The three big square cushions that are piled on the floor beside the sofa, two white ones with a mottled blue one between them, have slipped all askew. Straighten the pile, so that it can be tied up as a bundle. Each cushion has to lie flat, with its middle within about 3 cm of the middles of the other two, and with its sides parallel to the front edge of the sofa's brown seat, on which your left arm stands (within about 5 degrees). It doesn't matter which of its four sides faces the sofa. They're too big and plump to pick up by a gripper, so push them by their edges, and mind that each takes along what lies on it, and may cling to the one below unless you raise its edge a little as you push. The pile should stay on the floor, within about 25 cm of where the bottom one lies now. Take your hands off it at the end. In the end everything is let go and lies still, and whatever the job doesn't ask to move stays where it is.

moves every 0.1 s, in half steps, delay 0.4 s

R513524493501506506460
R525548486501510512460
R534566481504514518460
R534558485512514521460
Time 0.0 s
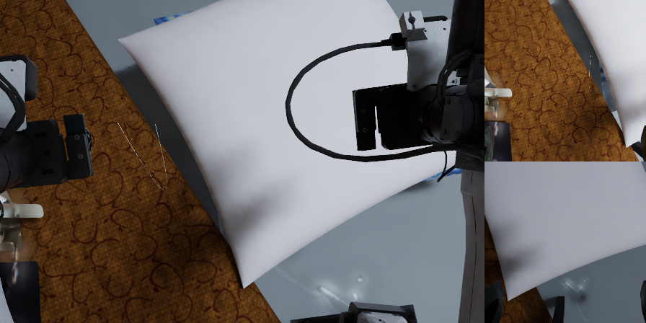C571 R549630311496589545599498513098 L442626299496587549600499510098

R527550491518510520460
R514528501519502516472
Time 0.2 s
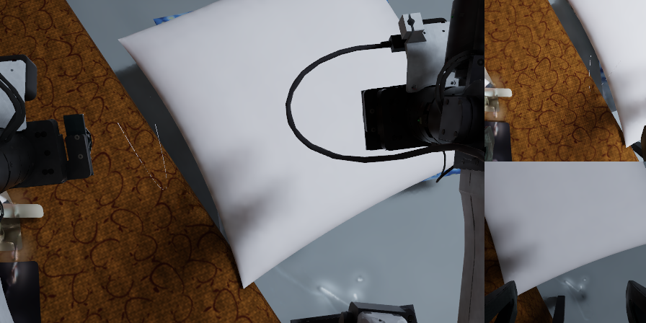C571 R551635310496591542600500509059 L442626299496587549600499510098

R514530503519502516488
R520536502518502518500
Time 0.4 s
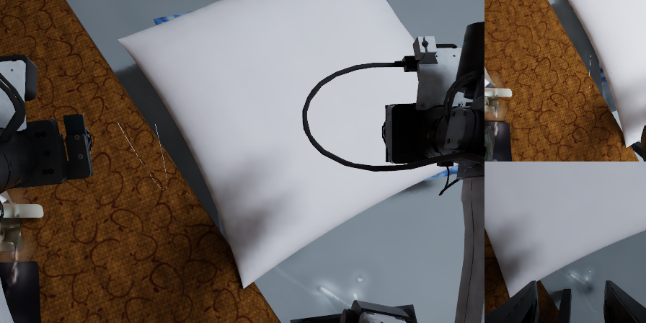C571 R555643306495591540600505501028 L442626299496587549600499510098

R527554493516506520500
R516534498515502513500
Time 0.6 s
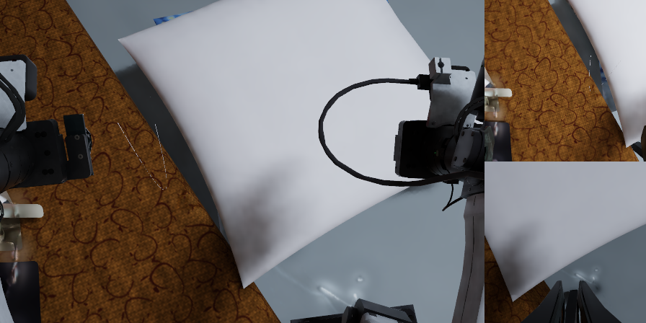C571 R558648305493591541599509496000 L442626299496587549600499510098

R514532501517500514500
R518534500519502514500
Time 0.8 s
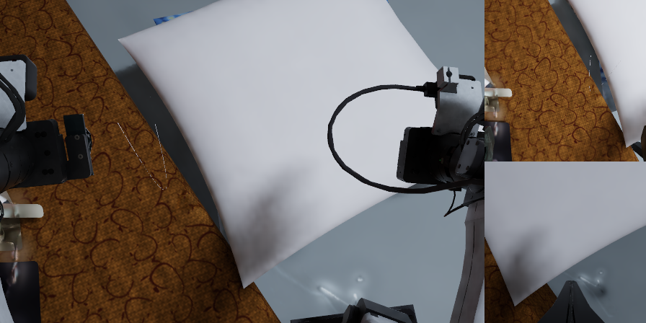C571 R561652304491590543599514493000 L442626299496587549600499510098

R527552493516506518500
R518536496515504513500
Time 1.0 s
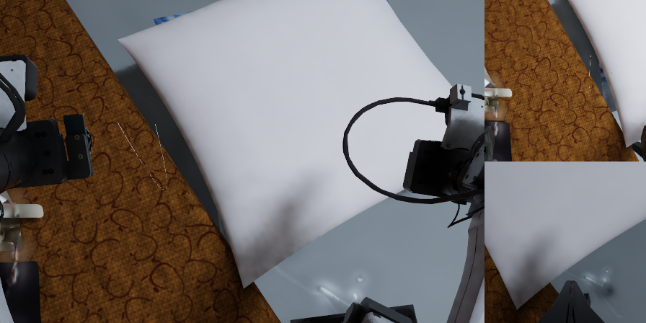C571 R564658302488589543597519487000 L442626299496587549600499510098

R516536502517502514500
R518542504517502516500
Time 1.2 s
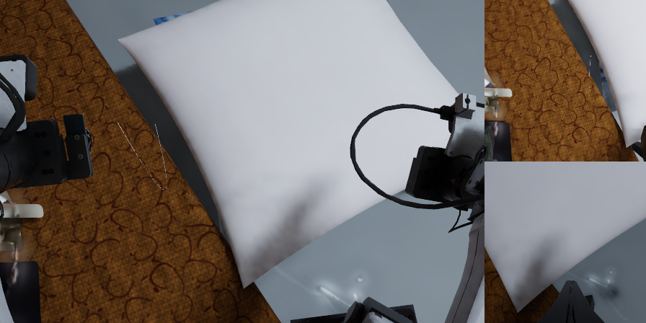C571 R566662302487588545596522486000 L442626299496587549600499510098

R524562496514506519500
R518546500513502515500
